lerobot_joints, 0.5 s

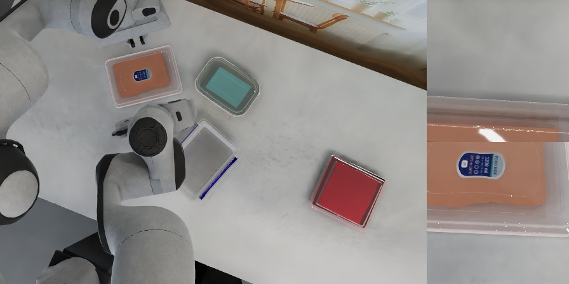R joints 40 33 -1 -117 7 169 37, 517 183 101, 25 22 -94, 65 -76 0, 18. L joints 25 52 -21 -77 9 113 9, 679 320 89, -21 -17 -96, 65 -76 -1, 19. Camera 438 -14 973, 8 4 -100, 40 -92 0
{"right_j1.pos": 39.5, "right_j2.pos": 32.8, "right_j3.pos": -0.8, "right_j4.pos": -116.7, "right_j5.pos": 6.8, "right_j6.pos": 168.9, "right_j7.pos": 36.7, "right_grip.pos": 23, "left_j1.pos": 24.8, "left_j2.pos": 52.3, "left_j3.pos": -20.5, "left_j4.pos": -77.2, "left_j5.pos": 9.4, "left_j6.pos": 113.0, "left_j7.pos": 9.2, "left_grip.pos": 24}

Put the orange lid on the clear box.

{"right_j1.pos": 44.8, "right_j2.pos": 41.4, "right_j3.pos": -4.4, "right_j4.pos": -105.8, "right_j5.pos": 6.2, "right_j6.pos": 165.5, "right_j7.pos": 43.4, "right_grip.pos": 22, "left_j1.pos": 25.2, "left_j2.pos": 57.2, "left_j3.pos": -20.4, "left_j4.pos": -70.3, "left_j5.pos": 9.8, "left_j6.pos": 109.0, "left_j7.pos": 14.6, "left_grip.pos": 19}
